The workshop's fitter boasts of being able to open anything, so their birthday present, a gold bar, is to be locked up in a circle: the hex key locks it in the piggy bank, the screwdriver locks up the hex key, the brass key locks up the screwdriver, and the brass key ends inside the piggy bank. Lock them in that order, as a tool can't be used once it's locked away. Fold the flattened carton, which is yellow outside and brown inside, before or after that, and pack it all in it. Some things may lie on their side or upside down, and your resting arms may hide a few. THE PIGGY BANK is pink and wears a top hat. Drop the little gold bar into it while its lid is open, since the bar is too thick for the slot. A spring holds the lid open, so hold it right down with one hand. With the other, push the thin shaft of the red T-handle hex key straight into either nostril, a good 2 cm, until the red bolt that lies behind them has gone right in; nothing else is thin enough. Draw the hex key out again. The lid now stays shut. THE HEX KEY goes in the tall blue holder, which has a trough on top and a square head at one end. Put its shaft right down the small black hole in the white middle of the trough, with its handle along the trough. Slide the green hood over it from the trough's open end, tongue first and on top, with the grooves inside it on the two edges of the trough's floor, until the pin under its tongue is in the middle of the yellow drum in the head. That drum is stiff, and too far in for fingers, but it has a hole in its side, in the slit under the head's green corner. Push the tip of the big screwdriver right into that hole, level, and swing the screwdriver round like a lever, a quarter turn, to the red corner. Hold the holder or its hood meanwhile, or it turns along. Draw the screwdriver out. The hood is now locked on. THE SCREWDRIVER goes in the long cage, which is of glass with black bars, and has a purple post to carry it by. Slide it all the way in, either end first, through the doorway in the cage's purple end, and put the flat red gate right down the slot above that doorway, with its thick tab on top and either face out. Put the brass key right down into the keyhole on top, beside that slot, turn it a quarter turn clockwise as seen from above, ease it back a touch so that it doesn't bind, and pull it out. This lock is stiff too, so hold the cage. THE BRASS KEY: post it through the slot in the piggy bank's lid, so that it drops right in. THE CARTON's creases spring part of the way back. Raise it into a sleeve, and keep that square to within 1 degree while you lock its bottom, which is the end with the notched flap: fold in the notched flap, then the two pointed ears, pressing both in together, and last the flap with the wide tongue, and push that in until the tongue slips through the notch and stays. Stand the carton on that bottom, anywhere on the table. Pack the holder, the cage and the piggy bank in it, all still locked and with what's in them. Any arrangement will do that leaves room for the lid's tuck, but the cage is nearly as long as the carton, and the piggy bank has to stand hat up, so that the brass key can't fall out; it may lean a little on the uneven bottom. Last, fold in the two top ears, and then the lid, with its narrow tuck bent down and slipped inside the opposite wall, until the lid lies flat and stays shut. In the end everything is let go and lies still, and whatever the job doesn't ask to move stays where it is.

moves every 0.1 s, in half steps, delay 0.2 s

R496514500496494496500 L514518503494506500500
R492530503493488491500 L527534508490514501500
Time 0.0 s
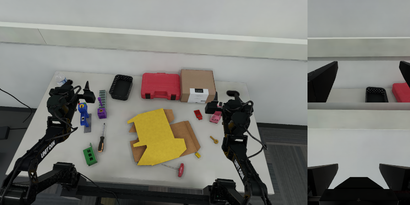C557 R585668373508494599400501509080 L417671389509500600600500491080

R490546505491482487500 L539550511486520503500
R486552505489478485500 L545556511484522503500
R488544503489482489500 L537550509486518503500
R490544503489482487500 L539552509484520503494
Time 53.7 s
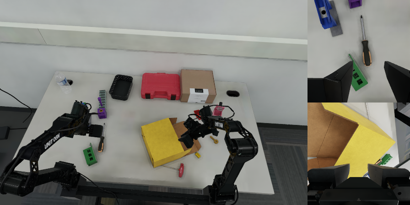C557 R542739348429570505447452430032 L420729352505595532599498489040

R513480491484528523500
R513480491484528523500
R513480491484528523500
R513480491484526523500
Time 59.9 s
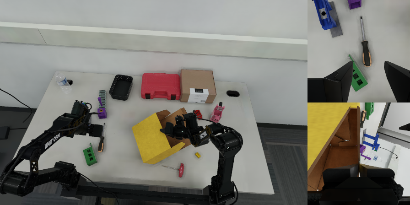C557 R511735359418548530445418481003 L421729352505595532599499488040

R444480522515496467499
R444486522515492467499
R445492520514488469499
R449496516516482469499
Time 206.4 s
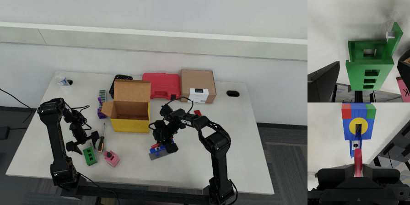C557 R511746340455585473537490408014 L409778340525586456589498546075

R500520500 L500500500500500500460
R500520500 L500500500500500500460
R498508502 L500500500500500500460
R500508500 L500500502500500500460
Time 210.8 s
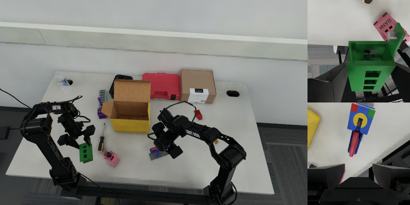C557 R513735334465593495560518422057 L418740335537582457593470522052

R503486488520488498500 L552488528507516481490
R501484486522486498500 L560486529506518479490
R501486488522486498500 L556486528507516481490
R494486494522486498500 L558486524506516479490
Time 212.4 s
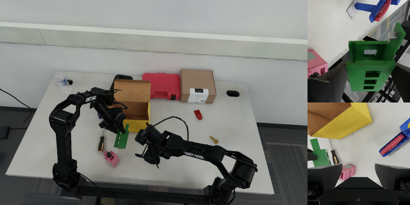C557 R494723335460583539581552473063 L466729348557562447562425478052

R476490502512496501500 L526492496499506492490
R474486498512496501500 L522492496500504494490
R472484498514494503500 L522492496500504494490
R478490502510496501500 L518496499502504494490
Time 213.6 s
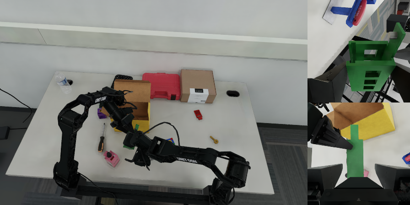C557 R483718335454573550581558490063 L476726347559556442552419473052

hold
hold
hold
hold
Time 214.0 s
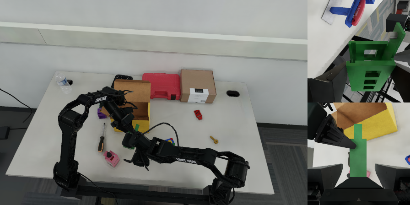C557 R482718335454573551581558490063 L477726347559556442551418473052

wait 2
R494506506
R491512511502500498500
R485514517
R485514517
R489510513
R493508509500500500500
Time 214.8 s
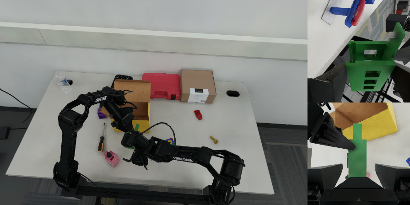C557 R480721338455573551582557491063 L477726347559556442551418473052

R493508511
R491508509
R493504509
R492504507
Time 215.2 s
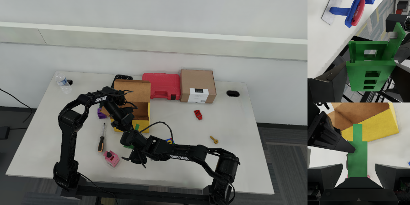C557 R479723340455573551582557490063 L477726347559556442551418473052

R495506508
R494506506
R494504504
R496502504
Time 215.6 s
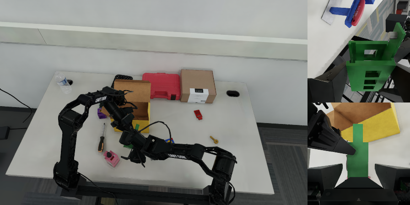C557 R478724341455573551582557491063 L477726347559556442551418473052

R498502502500502500460
R498500502500500500460
R498498502500500500460
R500500500500500500463
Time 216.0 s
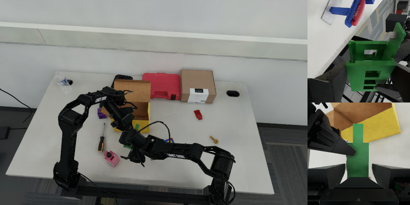C557 R477725341455573551582557491038 L477726346559556442551418473052

R500498502500500500463
R500500500500500500463
hold
hold
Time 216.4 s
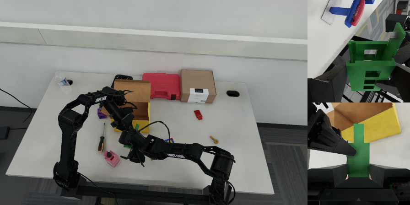C557 R477725341455573551582557491038 L477726347559556442551418473052

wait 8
L500500500500498500524
L500500500500498500524
L500500498500500500521
hold
hold
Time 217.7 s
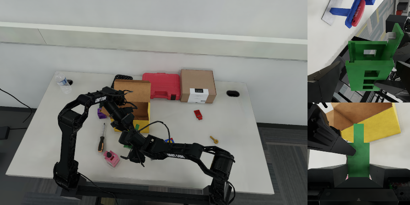C557 R477725341455573551582556491038 L477726347559556442551418473075

hold
hold
L492494507
L485486515
L476480522
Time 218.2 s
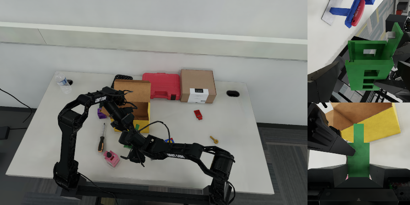C557 R477725341455573551582556491038 L477725347559556442551418473075

L474476524
L477480520
L483486515
L492494507
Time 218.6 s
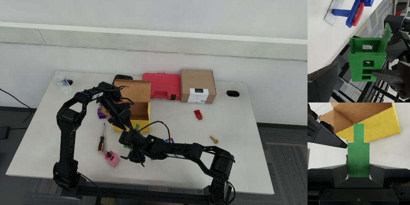C557 R477725341455573551582556491038 L472721352560556442550418473075

hold
hold
hold
hold
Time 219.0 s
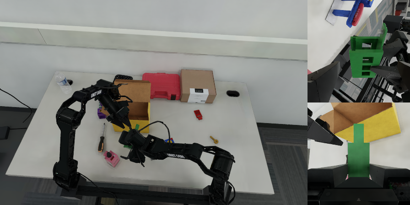C557 R477725341455573551582557491038 L471720352559556442550418473075

hold
R505506492494506496490
R513516485488512495490
R522524474481518491490
R527530466477522490490
R533528461477526486490
R539528461477528484490
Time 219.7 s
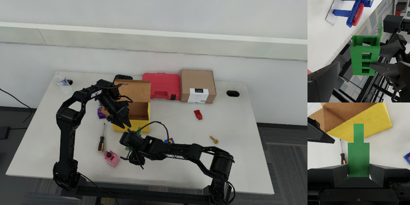C557 R482729336467582546583549472038 L471720352559556442550418473075

R541520461479528484490
R543518459481530483490
R538516467483532483490
R530516472485532483490
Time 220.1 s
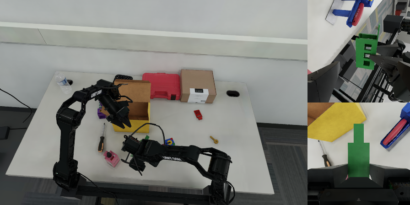C557 R489733329484590540580535452038 L471720352559555442550418473075

R513520489485532485490
R498524500483534487490
R483532511483534491490
R475536518483534491490
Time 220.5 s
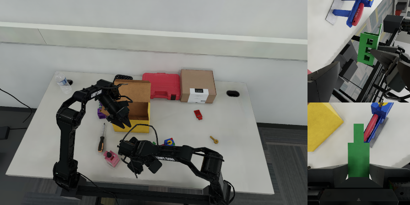C557 R492736326502595532570521432038 L471720352559556442550418473075

R477540518483534491490
R481536516487530493490
R489528511492522495490
R491524509494518496490
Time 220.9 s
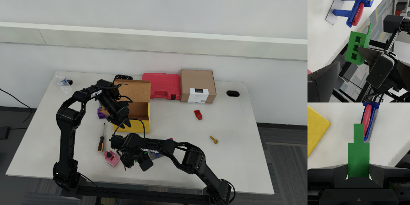C557 R489744329514597520553510416038 L471720352559556442550418473075

R494522504492516495490
R496520504494514494490
R496516504496512496490
R496512504496510498490
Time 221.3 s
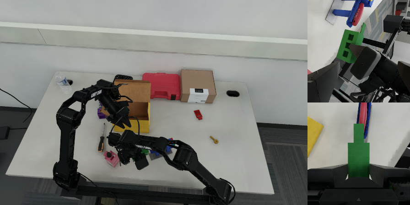C557 R487748331519597514544504410038 L471720352559556442550418473075

R498512504496508496490
R498510504498508496490
R500512502498508496490
R498510502498508498490
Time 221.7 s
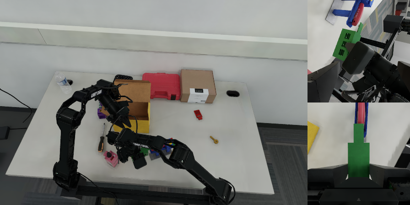C557 R486750332522597511538502408038 L471720352559556442550418473075

R500508502
hold
hold
hold
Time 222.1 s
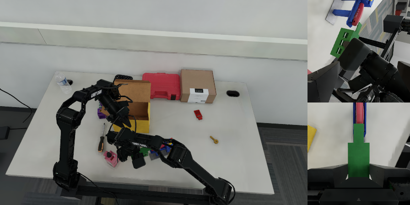C557 R486752332523597509535501406038 L471720352559556442550418473075

hold
R502500500 L491492509502500502500
R504500500 L481482518
R508500501 L470476532506496506493
R510500501 L469472541513494509493
R512500503 L470470549521490514481
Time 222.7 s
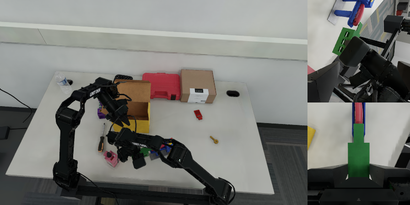C557 R487752332523597509535500406038 L468717356559557443551419472073

R510500501 L472470550525486518484
R510500503 L472468552527484518481
R512500503 L468468553529482516489
R514500505 L455466536527480512494
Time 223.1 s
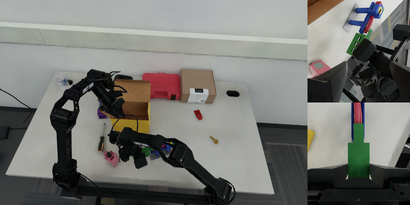C557 R489752332523597509535500406038 L462712366556572459563431464050

R512500505 L443464519523478508500
R506498504 L462478505512486503500
R506500504 L461486491508488499500
R510500503 L450484478510486497500
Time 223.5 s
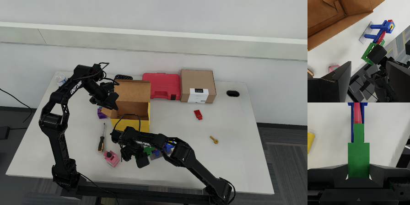C557 R491752333523597509535500406038 L453705371555580478572441463044

R512500503 L436480477512482497500
R512500505 L441486469510482497500
R514502505 L443490460510482497500
R515500507 L440494457512480497500
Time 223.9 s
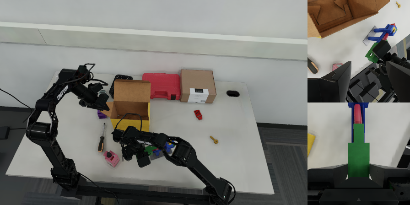C557 R493752334522597509535501406038 L442702366558581489574442467044

R510500505 L464496475508488497500
R510500503 L470502470508488499500
R514502503 L462506457510484499500
R517502507 L452510448512480499500
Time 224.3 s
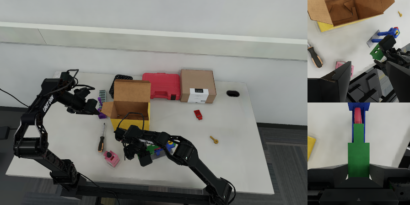C557 R495752335523597509535500406038 L434701359560580500577443471044

R519502507 L456518447514480499500
R519500507 L463524443514478501500
R518500505 L466528445514478501500
R518502505 L472536446514478503500
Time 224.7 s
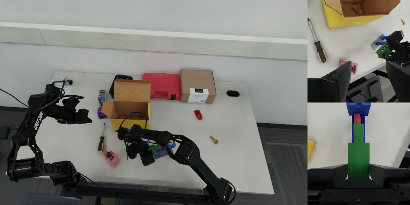C557 R498752336523597509535500406038 L425704349559579517580445477044

R517500507 L476546448512478503500
R517500507 L480546453512480503500
R519502507 L480556470506482506500
R521502506 L481566483501484510500
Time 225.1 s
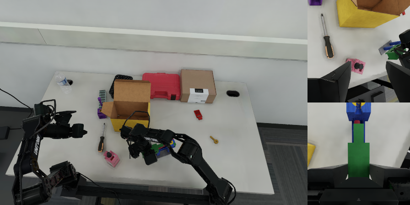C557 R501752337523597509535500406038 L420712338553578533584448486044

R516502505 L485552493499488508500
R514500503 L487548513493494511500
R514502503 L487552533489498513500
R514500505 L485556537487498515500
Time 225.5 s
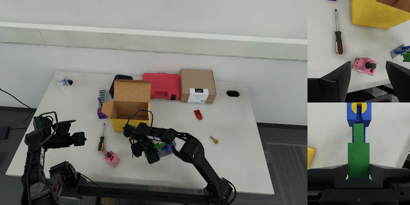C557 R504752338522597509535500406038 L417722337546581536588453491044

R512502503 L491558539487498513500
R510500503 L497560540487500515500
R510500503 L499562542487500515500
R508500503 L500538526493498511500
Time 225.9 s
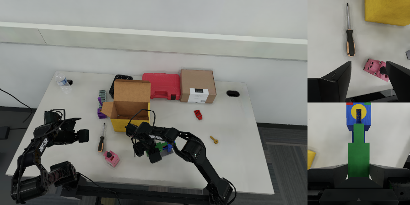C557 R506752339522597509535500406038 L415734345537589528593463496044

R508500501 L504538524495498510500
R510500503 L508554529493498513500
R512502503 L511564537493498517500
R508502501 L506540526497498510500
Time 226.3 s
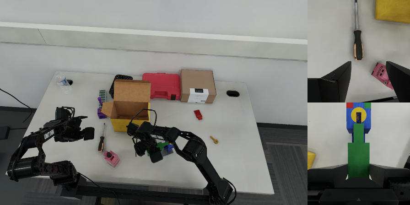C557 R508752339522597508535500406038 L416744350529593523596471499044

R506502502 L510540519499498510500
R510502503 L514554523499496514500
R512500503 L520566527497496518500
R508500501 L513542517499498510500
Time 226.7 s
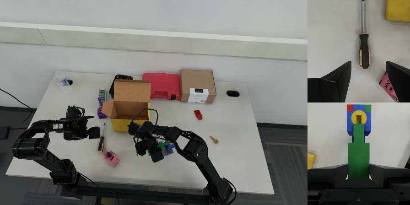C557 R509752340522597509535500406038 L418754355519596522598480500044

R506502502 L513542511501498510500
R504500502 L517546511503496512500
R506500502 L519548509503496512500
R506500502 L513540509501496508500
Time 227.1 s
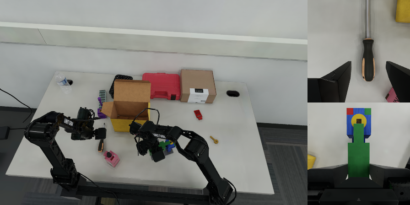C557 R510752340522597509535500406038 L421764358510597522599489502044

R506500502 L506526506
R504500502 L506520504500498506500
R504500502 L508518501502500506500
R504502500 L508518501
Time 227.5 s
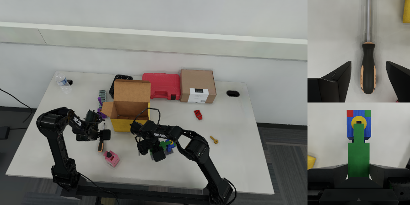C557 R511752341522597508535500406038 L422770359505597523600494503044

R504500500 L504516502502498502500
R506500500 L504514502500498504500
R504502500 L504512502
R504502502 L504510502
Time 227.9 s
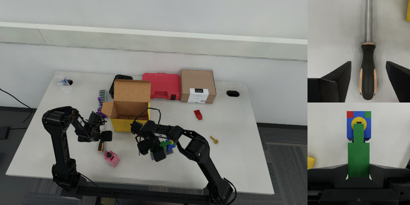C557 R512752341522597508535500406038 L423773359502597524600497504044

L502508500500500502500
R504502500 L502504500
R506500502
R506500502
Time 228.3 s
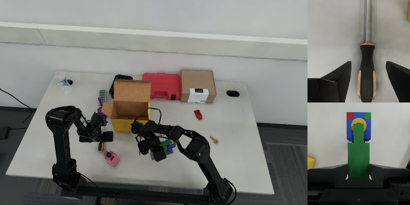C557 R512752341522597509535500406038 L424774359501597524600498503044

hold
hold
hold
hold
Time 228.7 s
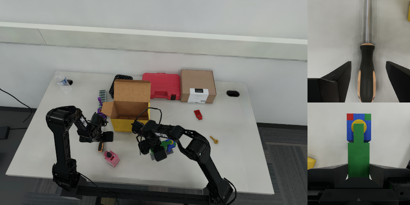C557 R513752341522597509535500406038 L424774359501597524600498504044

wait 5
R500500500
R504498500
R506500500
R506500502
hold
R504500500
hold
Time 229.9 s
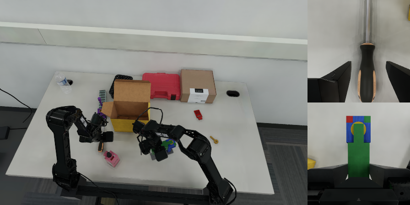C557 R514752341522597508535500406038 L424774359501597524600498504044

R502500502
hold
hold
hold
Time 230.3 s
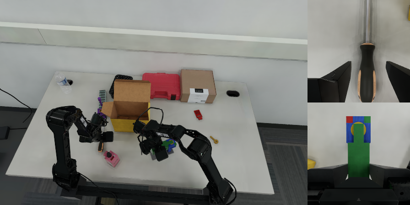C557 R514752341522597508535500406038 L424774359501597524600498504044

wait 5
R500498500502500502525 L500510504
R500500498502500500525 L501522508
R502500498500500500522 L501532512
R500498500500500500506 L499536512
L499532510
L501528508502502500500
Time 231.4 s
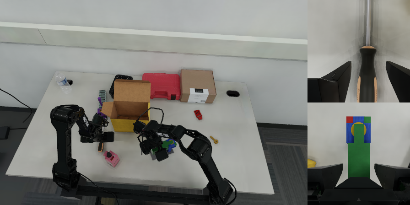C557 R514752342522597509535501406062 L424780361501597524600498504044

R496486500 L500518506
R494474498 L500512504
R492470499 L500504500500500500460
R494474496 L502502500500500500460
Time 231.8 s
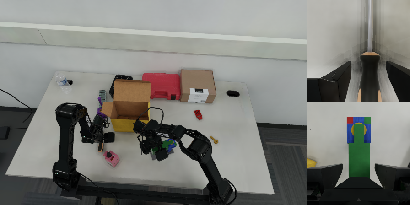C557 R514750342522597509535501406062 L424784362501597525600498503044

R494478498 L500502498498500500468
R496482500 L500500500500500500477
R498486498 L500498502500500500477
R498490498 L500502498500500500477
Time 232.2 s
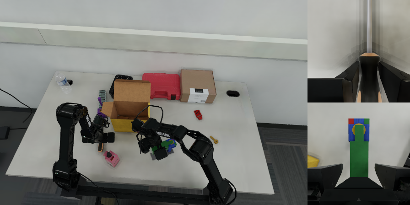C557 R513745341522597509535501406062 L424784362501597525600498503024

R498492498
R498490500
R498488500
R498488498
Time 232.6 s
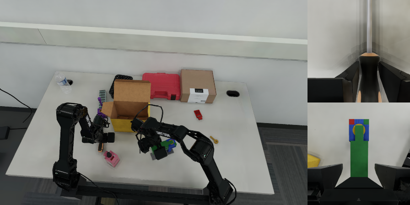C557 R512744341522597509535501406062 L424784362501597525600498503024

R498494498
hold
hold
hold
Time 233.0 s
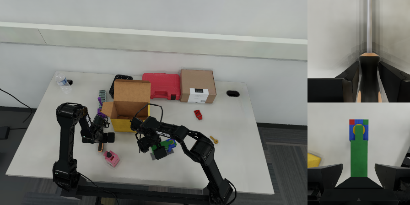C557 R512742341522597510535501406062 L424784362501597525600498503024

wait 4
R502494498496506504500 L500482500
R502488496491514507500 L500464502
R502482496487520509500 L502444502504496498490
R504482494485522509500 L504430502508494497490
R504486494489518507500 L504444500508496497490
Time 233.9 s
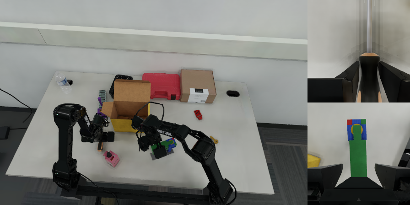C557 R512740340519598503528497404062 L424778363501597526600498503024

R502486496489518507500 L504442500512494497490
R502486494487518509500 L504434498514492497490
R502484494487522511500 L504426496516490497490
R504484494487522509500 L503426492518490495490
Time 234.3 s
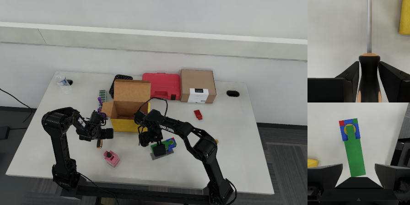C557 R513737339513599492515490402062 L425766363502594534600496508024

R502482494487520509500 L501426486519490492490
R502482496487520509500 L501428484519488492490
R502480496487524509500 L505428482523488490490
R504480494485526511500 L506428479525486486490
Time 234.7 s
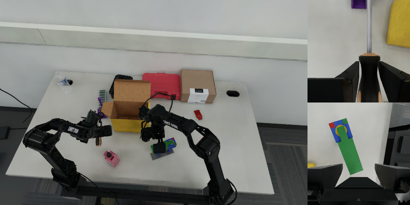C557 R513734338505598482501482402062 L425751361502589545599490514024

R502484494487520509500 L505446486519490488490
R502482494485520509496 L524456500521490486490
R501478492483526511500 L547456510527490484490
R502484496489520509500 L537468511519494486490
